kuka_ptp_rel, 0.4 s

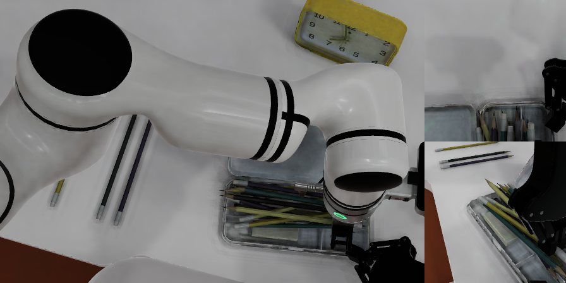R joints 22 72 -171 -80 -163 25 203, 249 -151 25, 29 69 -67, 92 -39 0, 0. L joints -91 -118 -32 -52 97 -60 8, 278 -119 55, 1 -17 -99, -99 -11 1, 6. Camera 109 9 752, 32 8 -94, 25 -97 0

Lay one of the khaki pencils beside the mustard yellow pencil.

L: PTP_REL {A1 12.87, A2 20.91, A3 1.84, A4 -24.82, A5 0.23, A6 -0.62, A7 3.47}
L: GRIP(2.3)
